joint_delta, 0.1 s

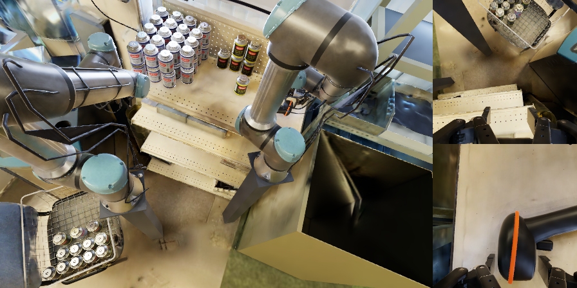R joints 36 -93 142 -140 -90 -23, 302 -498 29, 0 0 -100, 52 86 0, 63. L joints 65 -94 137 -132 -90 15, 378 272 65, 0 0 -100, 65 76 0, 57. Camera -298 107 876, 45 -20 -87, -22 -97 11

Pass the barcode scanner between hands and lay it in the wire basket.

R500501500500500500459 L500500500500500500499
